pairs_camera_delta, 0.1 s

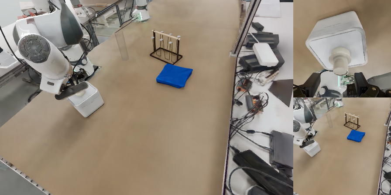R -361 -68 705, -21 16 96, -84 47 -26, 64. Camera 645, -11 -64 -76

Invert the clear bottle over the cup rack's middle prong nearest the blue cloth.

position x=+19 y=-19 z=-18 rotation rx=+6.1 ry=-1.7 rz=+2.5 grip=+1
